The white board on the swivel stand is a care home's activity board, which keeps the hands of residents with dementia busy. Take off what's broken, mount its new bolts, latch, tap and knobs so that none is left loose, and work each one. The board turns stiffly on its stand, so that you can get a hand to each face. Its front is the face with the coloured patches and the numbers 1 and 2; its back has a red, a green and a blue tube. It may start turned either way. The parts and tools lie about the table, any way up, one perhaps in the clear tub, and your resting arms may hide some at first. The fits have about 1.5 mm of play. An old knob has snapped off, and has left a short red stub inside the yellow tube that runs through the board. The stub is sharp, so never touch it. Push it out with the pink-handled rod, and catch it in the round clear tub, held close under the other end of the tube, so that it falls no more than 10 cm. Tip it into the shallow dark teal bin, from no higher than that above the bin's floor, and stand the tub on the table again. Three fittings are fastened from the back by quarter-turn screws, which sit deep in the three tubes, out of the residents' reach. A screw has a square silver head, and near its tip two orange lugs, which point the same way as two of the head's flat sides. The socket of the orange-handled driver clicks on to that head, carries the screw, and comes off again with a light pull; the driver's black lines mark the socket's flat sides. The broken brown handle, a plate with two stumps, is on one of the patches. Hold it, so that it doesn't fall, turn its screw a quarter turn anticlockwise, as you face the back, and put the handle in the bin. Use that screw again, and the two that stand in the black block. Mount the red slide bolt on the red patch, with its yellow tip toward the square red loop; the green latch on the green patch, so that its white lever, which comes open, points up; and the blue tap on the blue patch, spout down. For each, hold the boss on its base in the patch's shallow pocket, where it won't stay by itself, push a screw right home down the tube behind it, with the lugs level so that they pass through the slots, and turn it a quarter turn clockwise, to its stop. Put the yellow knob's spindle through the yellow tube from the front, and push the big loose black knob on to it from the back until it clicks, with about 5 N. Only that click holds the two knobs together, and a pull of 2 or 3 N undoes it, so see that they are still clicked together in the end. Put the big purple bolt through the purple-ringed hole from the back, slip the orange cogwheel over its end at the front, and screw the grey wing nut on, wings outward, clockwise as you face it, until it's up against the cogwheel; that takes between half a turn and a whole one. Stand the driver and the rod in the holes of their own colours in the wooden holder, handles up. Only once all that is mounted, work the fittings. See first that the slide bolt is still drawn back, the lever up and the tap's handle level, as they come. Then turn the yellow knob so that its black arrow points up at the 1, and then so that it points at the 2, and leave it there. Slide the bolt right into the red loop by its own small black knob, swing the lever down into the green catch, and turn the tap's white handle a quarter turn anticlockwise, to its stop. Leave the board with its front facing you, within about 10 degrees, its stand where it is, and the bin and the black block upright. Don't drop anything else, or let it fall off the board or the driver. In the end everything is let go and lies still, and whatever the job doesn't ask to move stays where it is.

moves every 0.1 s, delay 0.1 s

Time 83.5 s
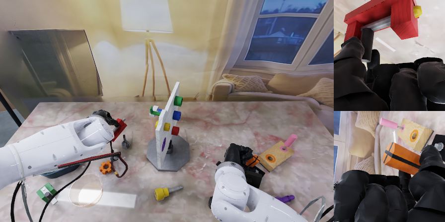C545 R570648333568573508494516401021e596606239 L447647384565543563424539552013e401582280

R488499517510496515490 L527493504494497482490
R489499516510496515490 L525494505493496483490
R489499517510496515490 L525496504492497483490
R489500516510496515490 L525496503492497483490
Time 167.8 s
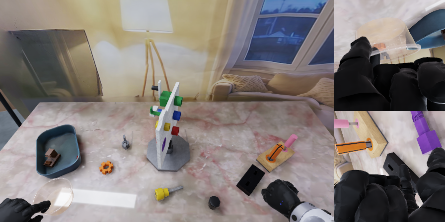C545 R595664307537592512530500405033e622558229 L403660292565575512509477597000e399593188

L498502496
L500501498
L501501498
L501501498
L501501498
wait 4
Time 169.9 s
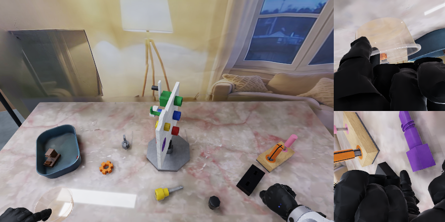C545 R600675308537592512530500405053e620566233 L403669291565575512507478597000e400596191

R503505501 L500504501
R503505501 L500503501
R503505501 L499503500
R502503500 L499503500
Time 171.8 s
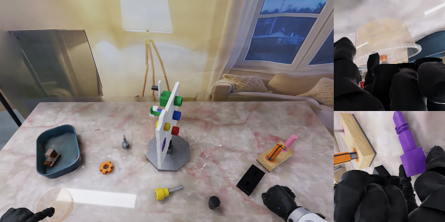C545 R600677308538592512530501405030e620567233 L403670292565575512508478597026e399596191

L500482499
L503477505500500502500
L505476510500500504500
L511479521500501508500
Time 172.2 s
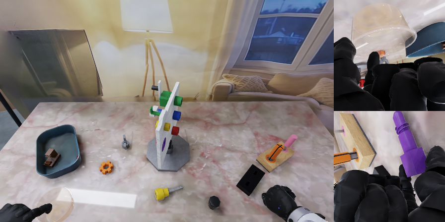C545 R600677308538592512530501405030e620567233 L404661295561578511509479597026e400595189

L514484528498501511500
L512488523500501508500
L513492525500501508500
L514499529498500511500
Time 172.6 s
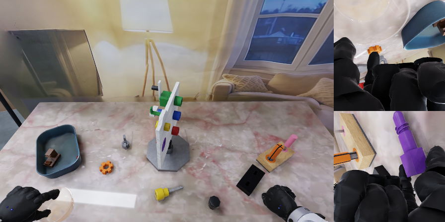C545 R600677308538592512530501405030e620567233 L408659304549586508511484598026e399597192

L518495534500501511500
L518495535500502511500
L518496535499502511500
L518495535499501511500
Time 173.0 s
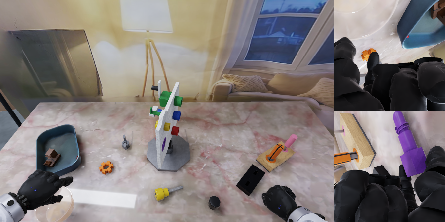C545 R600677308538592512530501405030e620567233 L414659317534594506514489598026e399602201

L520497534499501511500
L522498535499501511500
L521499532499501510500
L523501530499501509500
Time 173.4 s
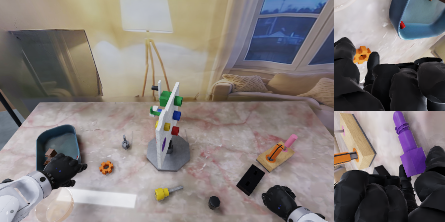C545 R600677308538592512530501405030e620567233 L420659328520598503516493598026e400607211

L524506528499501509500
L525506526499501508500
L517503516500501505500
L514503512500501503500
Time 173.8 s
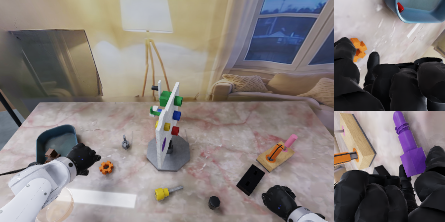C545 R600677308538592512530501405030e620567233 L428661337508600502518497598026e403613222

L512506511499500504500
L514506511499500503500
L512505509500500503500
L508504507
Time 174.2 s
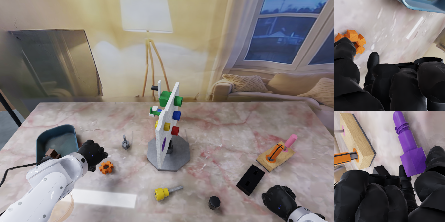C545 R600677308538592512530501405030e620567233 L432663341504600501518499598026e406614226

L507503505500501501500
L505503504499500502500
L506503504
L507503505500500501500
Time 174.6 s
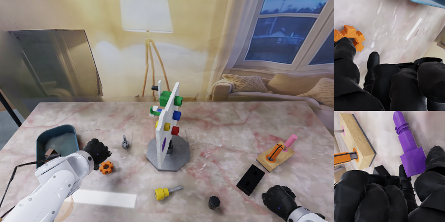C545 R600677308538592512530501405030e620567233 L434664343501600500518500598026e408616229

L506503505500500502500
L504502502
L503501501
hold
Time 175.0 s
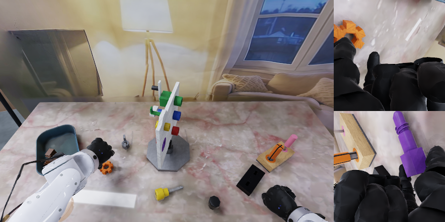C545 R600677308538592512530501405030e620567233 L436665344500600500518500598026e409616231

hold
hold
L500500500500500500540
L500500500500500500540
L500500500500500500526
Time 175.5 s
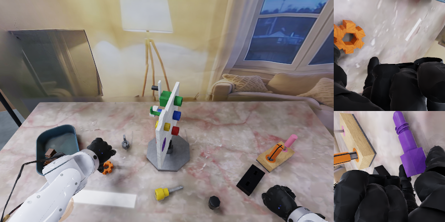C545 R600677308538592512530501405030e620567233 L436665344500600500518500598066e409616231

L500500500500500500510
L500500500500500500505
hold
hold
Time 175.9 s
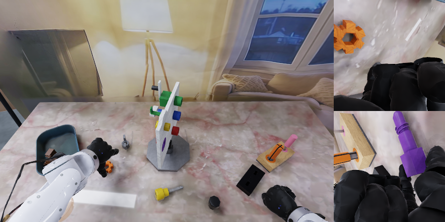C545 R600677308538592512530501405030e620567233 L436665344500600500518500598073e409616231

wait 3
L498503501
L496506502500501499500
L494512503
L491516503501501499500
L493511502
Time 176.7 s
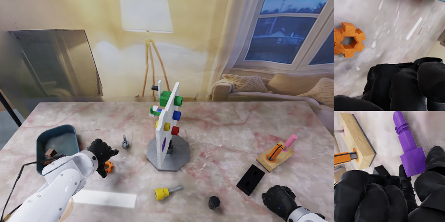C545 R600677308538592512530501405030e620567233 L434669345502600501519499598073e409616231

L495511500
L497511501
L496511501
L498508501
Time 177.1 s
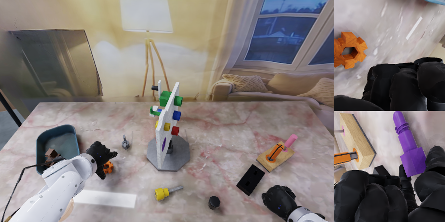C545 R600677308538592512530501405030e620567233 L432673345501600501519499598073e408616232

L499507501
L500507500
L500507500
L500505500
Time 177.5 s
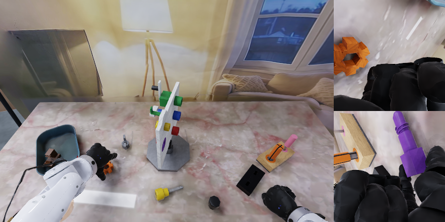C545 R600677308538592512530501405030e620567233 L432676345501600501519499598073e409616232

L501504501
L501504501
L501502500
hold
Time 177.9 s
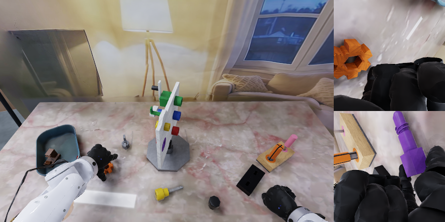C545 R600677308538592512530501405030e620567233 L432677345501600501519499598073e409616232

hold
hold
L500500500500501499460
L500500500500501499460
L498500500500500500460
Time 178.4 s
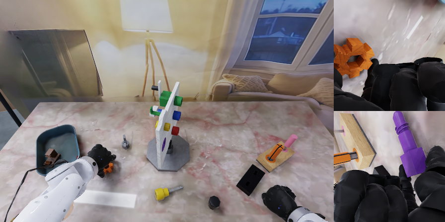C545 R600677308538592512530501405030e620567233 L432677345502600501520499598048e409616232

L499500500500500500460
L499500500500500500460
L499500500500500500460
hold
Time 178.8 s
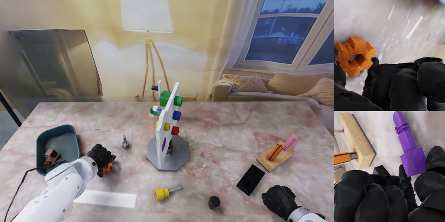C545 R601677308538592512530500405030e620567233 L432677345502600501520499598048e409616232

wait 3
R500496500 L500496500
R500492500 L500492500
R497484502500501501490 L502485500500500499490
R494478503500501503490 L503480500499500498490
R487475506500501507490 L506477501497499494490
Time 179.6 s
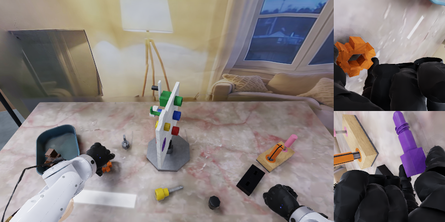C545 R600672308536593511529500404030e621564232 L432673345504600500520500598048e409616232

R482475508499501511490 L509476503496499490490
R474477511498501515490 L513478505495499487490
R471480512498501517490 L514481505495498485490
R468481512498501518490 L515484505494498484490
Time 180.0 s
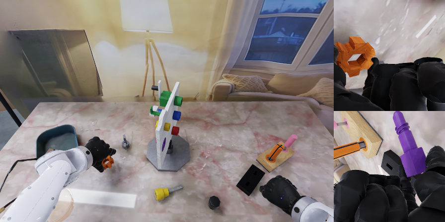C545 R589664311514599506526502404030e622559230 L438665345524596490519506598048e411617235

R469481512498502518490 L515485505493498483490
R468481512498502518490 L515485505493498483490
R468481511498503518490 L514485505493498483490
R467481509498503518490 L514486505493498484490
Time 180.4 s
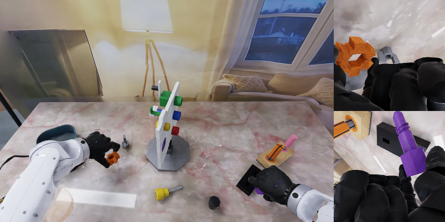C545 R578658314491600502521504402030e622558230 L444660346545587481519511598048e414618239

R465481507498503518490 L514487505493498484490
R477488505499501511490 L509491504496499490490
R477488504499501511490 L508492503496499490490
R471485504498503516490 L513490502493499486490
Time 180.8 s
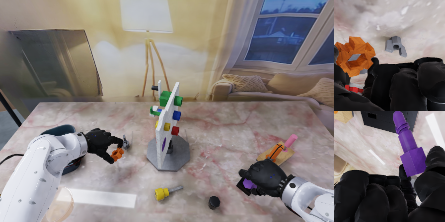C545 R568653316471596500517504402030e622559231 L449656347560576475520516597048e417618243

R477488504499502511490 L509492503495499491490
R477488504499501511490 L509491504496499490490e498497508
R471485505498503515490 L514489503494499486490e499497509
R477487504499502511490 L508494502495499492490
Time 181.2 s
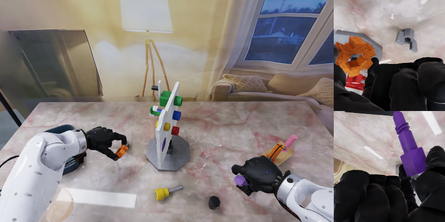C545 R557647317452588499511504401030e621560232 L454652347574560470522521595048e418618246

R479486504498502511490 L509493502495499490490
R474483505497504516490 L514489502493499485490
R470478506498504518490 L515488504492498484490
R471478505497505518490 L516488504493498484490
